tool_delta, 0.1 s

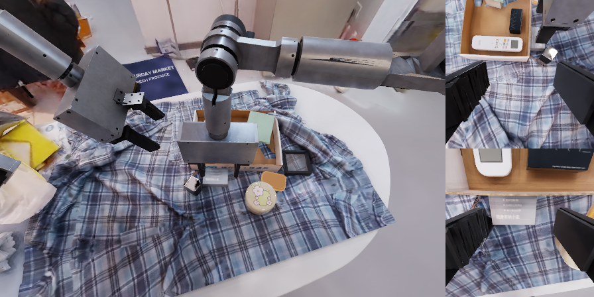R -8 473 216, 0 100 0, 100 0 -2, 71. L -149 373 265, 50 87 1, 2 0 -100, 72. Base. Head 0 60. Camera 537, 0 86 50, 100 0 0

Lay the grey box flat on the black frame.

R506499515500500501501 B500500500
